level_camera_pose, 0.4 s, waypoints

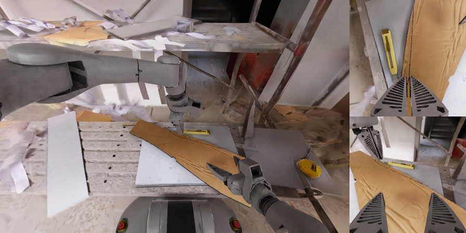R 210 578 298, -21 56 81, 97 0 25, 119. L 34 563 453, 11 99 4, -22 6 -97, 7. Base. Camera 629, 0 71 71, 100 0 0
R552645324479556581597500525119 L509641363511599504478506403007 B500500500

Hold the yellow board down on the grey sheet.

R552646324479556580597500526119 L511643364506600501473502404000
